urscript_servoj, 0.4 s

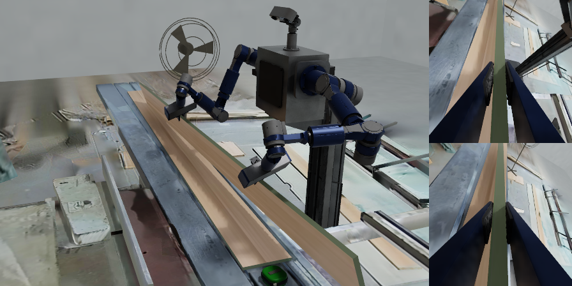R joints -67 88 78 -108 -63 134 44, 340 -489 188, -19 -76 -61, -94 -2 33, 15. L joints -111 -21 117 -94 -122 88 69, 330 401 223, -19 -76 -62, -95 -2 32, 15. Camera 950 1673 865, -32 -88 -34, -94 35 0
servoj([-1.1757, 1.5329, 1.3535, -1.8874, -1.1047, 2.3437, 0.7668]) # right
rq_move(210) # right
servoj([-1.9364, -0.3664, 2.0483, -1.6345, -2.1303, 1.5421, 1.2095]) # left
rq_move(211) # left

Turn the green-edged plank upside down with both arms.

servoj([-1.1797, 1.6655, 1.2454, -1.6778, -1.2246, 2.4320, 0.6673]) # right
rq_move(255) # right
servoj([-1.8014, -0.2895, 2.0622, -1.4438, -2.2449, 1.7163, 1.2610]) # left
rq_move(255) # left
